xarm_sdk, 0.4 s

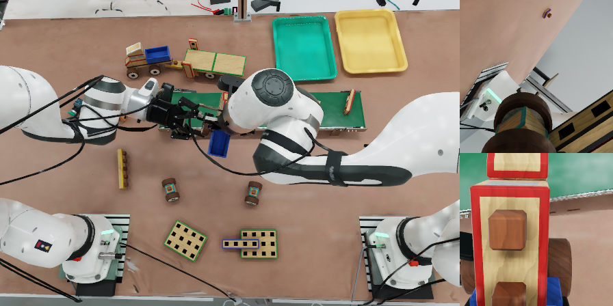R 286 60 297, 19 31 -93, -11 -94 -33, 53. L 316 117 253, -27 -94 -21, 57 -33 76, 52. Camera -22 4 1024, 31 4 -95, 1 -100 -4
right.set_servo_cartesian([286.0, 59.5, 297.1, -160.2, -8.0, -9.5])
right.set_gripper_position(503)
left.set_servo_cartesian([316.3, 117.1, 253.0, 105.3, 38.5, -6.2])
left.set_gripper_position(495)

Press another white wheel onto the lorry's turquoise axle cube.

right.set_servo_cartesian([285.3, 60.9, 298.3, -160.0, -8.1, -9.4])
right.set_gripper_position(117)
left.set_servo_cartesian([312.6, 111.9, 252.2, 105.0, 38.4, -6.8])
left.set_gripper_position(115)
